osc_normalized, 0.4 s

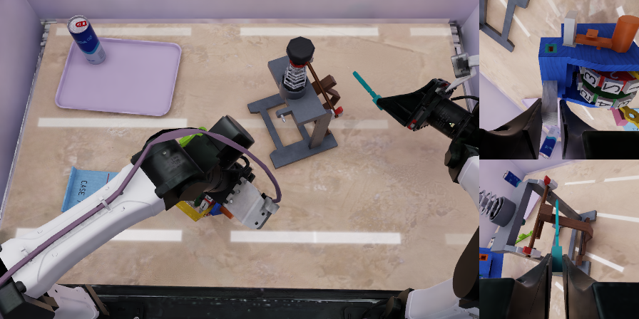R 423 -283 183, 71 69 -14, 46 -60 -65, 11. L 277 49 185, 30 -27 -91, -72 56 -41, 16. Camera 1 -10 907, 37 3 -93, 2 -100 -2

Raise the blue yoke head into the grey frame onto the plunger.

[-0.314, 0.090, 0.136, 0.251, 0.028, -0.127, 1.00, 0.056, 0.021, 0.025, -0.136, -0.161, -0.119, 1.00]
